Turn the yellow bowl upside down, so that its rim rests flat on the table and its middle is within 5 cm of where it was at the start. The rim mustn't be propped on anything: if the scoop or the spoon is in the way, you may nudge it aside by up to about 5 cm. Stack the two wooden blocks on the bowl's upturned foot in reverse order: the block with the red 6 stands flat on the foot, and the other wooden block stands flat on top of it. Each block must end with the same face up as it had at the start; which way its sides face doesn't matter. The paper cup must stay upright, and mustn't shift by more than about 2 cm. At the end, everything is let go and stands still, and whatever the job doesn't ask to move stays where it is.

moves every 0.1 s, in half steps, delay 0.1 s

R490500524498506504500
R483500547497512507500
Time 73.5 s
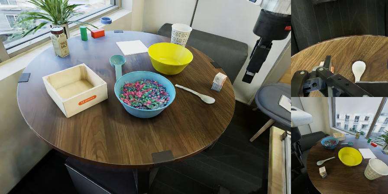C541 R578567355506600496445499416088e676480298

R471500575494520510489
R464500591493524512489
R459502593491524511491
R454502594491524511493
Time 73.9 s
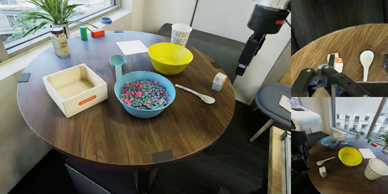C541 R575567366500600493437495422077e672479301

R452502593491524511494
R451502590493524512495
R452502593493524512494
R452504595492524514493
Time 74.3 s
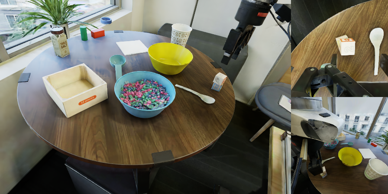C541 R570568379494599490429489430069e663477308

R453504591493524512494
R452506595493524512493
R449506596493524512494
R451508592493524512495
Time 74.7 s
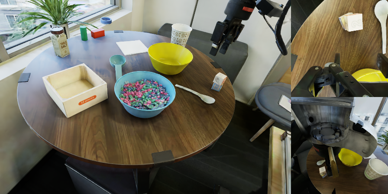C541 R564568391486598488422482440057e655477314

R450512594492524514494
R448514593493524512493
R450514588493522512495
R461510568496516509500
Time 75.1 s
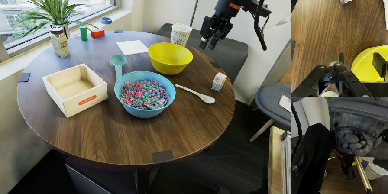C541 R558570404479597487417475450051e647478321

R463514556497512507493
R465514546498510506493
R468514541498508506495
R472512536498508506500
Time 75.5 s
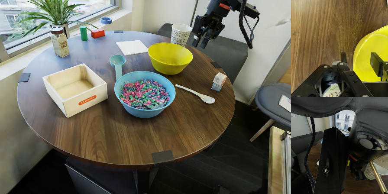C541 R554573410476596486415472455043e642479326

R475510533498508506500
R479508528500506506500
R482506527500506504500
R483506525500504504500
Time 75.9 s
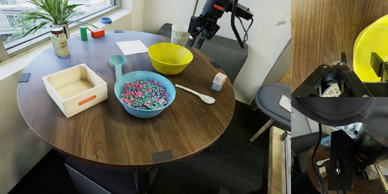C541 R551575413474596486414471458044e638480329

R484506524498504504500
R484506522498504504500
R488504519
R492502514
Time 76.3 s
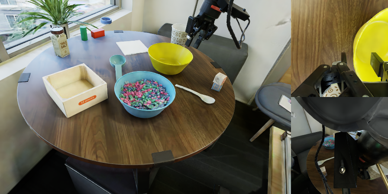C541 R550576415474596486414470459044e637481330

R494498510
R494498508
R496496509
R497498507
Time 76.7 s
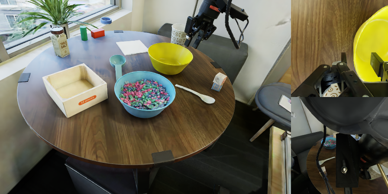C541 R549576416474595486414470459044e636481331

R497498507
R498500506
hold
hold
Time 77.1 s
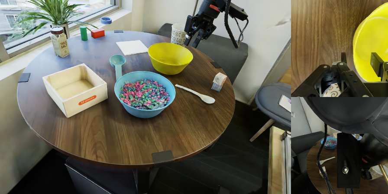C541 R549575416473595486414469460044e636481331

hold
hold
hold
R497518497496500509500
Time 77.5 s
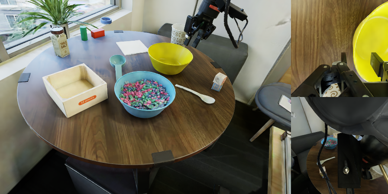C541 R549575417473595486414469460044e636482332

R493536491493500517500
R492550488492500518493
R495560485493500517493
R495548485495500511484
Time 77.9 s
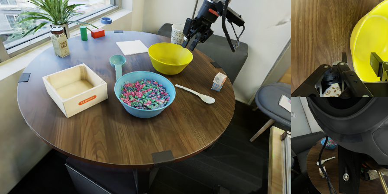C541 R547579416465592483417461461040e635482333

R495536485498500506489
R499518487499500502465
R499508487499500502474
R500502485500500500474
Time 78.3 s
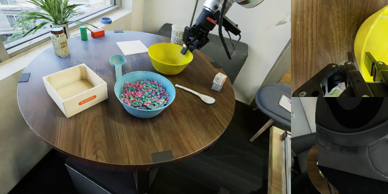C541 R546585416462591482418458462016e633483334

R502502486500500500484
R502502486500500500493
R504504486500500500495
R504504486500500500495
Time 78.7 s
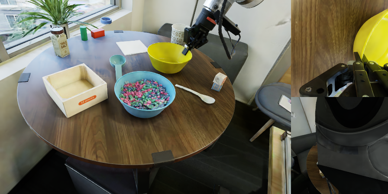C541 R546585416461590482418457462004e633483334

R504504486500500500495
R504504486
R505504489
R504502491
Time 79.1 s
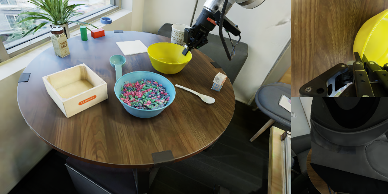C541 R546585415461590483418457461004e634483333

R504502495
R503486499500496494495
R500468500503492488495
R498450506510484476495
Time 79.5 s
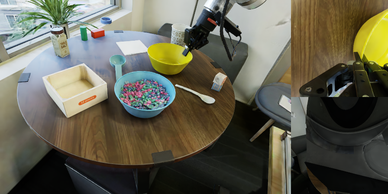C541 R546585414462591482418458461004e634482333

R495432511514478467495
R488422519521474461495
R481418525523474460495
R475422529525474461495
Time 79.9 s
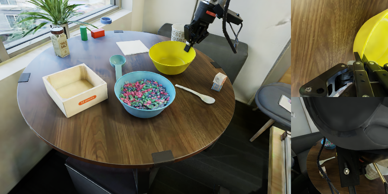C541 R546577414480597487420476445004e633482332

R473430534527474461496
R469440537530476460496
R469446539531476461496
R465450537533476462496
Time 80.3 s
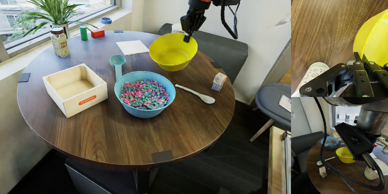C541 R544569415496600498427495432004e630483331

R464450535535476463496
R464450535536476465496
R463448532538476466496
R463448530541478469496
